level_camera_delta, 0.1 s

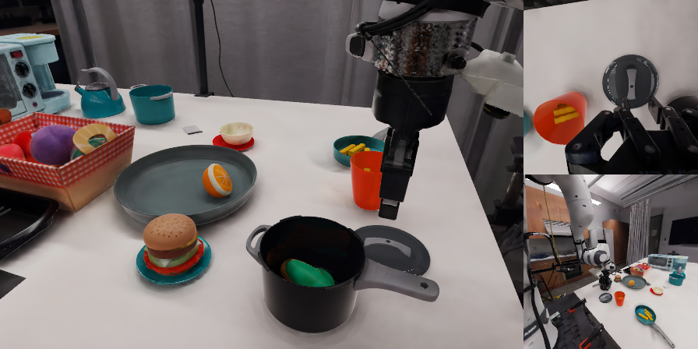R 158 253 362, 1 100 1, -40 1 -92, 34. Camera 339, -1 50 87, 100 2 0

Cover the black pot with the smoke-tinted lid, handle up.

R496505504499496500501
